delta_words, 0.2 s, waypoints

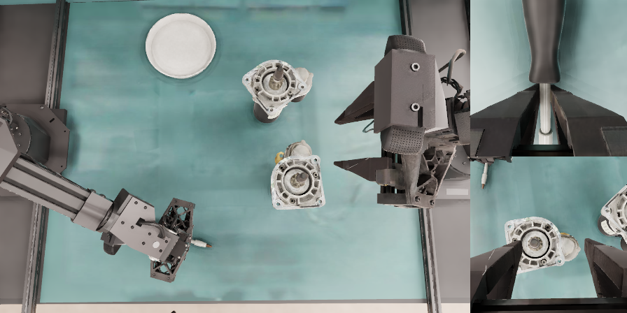R 138 417 101, -57 82 6, 10 -1 99, 47. L -108 782 -24, -3 100 2, 26 -2 97, 5. Camera 799, 2 98 19, 100 -2 0

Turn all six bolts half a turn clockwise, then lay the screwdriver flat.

R right 1 up 1 away 2 cw 1 close 1 L right 11 up 54 away 2 tipnear 2 ccw 8 tipright 3 close 5
